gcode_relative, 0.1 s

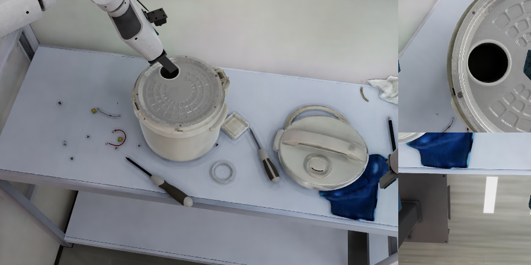R 417 -412 211, 3 2 -100, 3 -100 -2, 94. L 645 118 234, 23 -33 -92, -82 -57 0, 94. Camera 65 -57 983, 46 7 -88, 16 -99 0

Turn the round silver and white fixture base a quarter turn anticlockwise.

T2 G91 G1 X-2.1 Y-1.3 Z-1.5 A0.1 B0.1 C-0.5 S88.6
